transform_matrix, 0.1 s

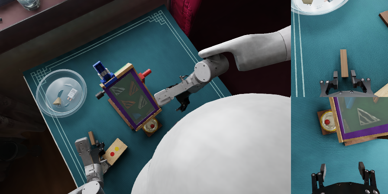R 233 -143 144, 4 33 -94, 100 -2 3, 70. L 261 236 22, 69 -12 -71, -19 -98 -1, 29. Camera 124 56 916, 22 -14 -97, -52 -86 0
right matrix: 0.007 0.999 0.036 0.233 0.944 -0.019 0.331 -0.143 0.331 0.032 -0.943 0.144; gripper: 0.070
left matrix: 0.701 -0.185 0.689 0.261 -0.138 -0.983 -0.123 0.236 0.700 -0.009 -0.714 0.022; gripper: 0.029

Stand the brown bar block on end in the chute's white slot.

right matrix: 0.008 0.999 0.036 0.233 0.944 -0.020 0.330 -0.143 0.331 0.031 -0.943 0.144; gripper: 0.071
left matrix: 0.695 -0.189 0.694 0.270 -0.139 -0.982 -0.128 0.233 0.706 -0.008 -0.709 0.017
